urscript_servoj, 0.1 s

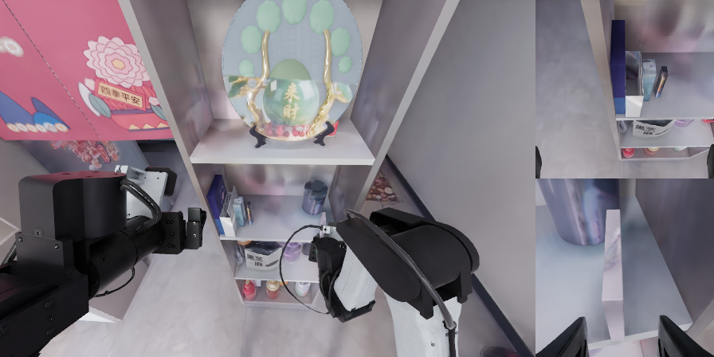R joints 20 126 27 71 26 14, 397 -154 52, 90 -14 -41, -16 -99 -1, 42. L joints -7 46 53 -43 -6 -4, 269 203 332, 81 0 -58, 0 -100 0, 97. Camera 53 5 630, 74 6 -67, 6 -100 -3
servoj([0.3487, 2.1961, 0.4711, 1.2406, 0.4601, 0.2384]) # right
rq_move(146) # right
servoj([-0.1291, 0.8011, 0.9286, -0.7469, -0.1037, -0.0726]) # left
rq_move(4) # left

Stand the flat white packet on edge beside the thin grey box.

servoj([0.3179, 2.2505, 0.5616, 1.2052, 0.4163, 0.2158]) # right
rq_move(167) # right
rq_move(1) # left
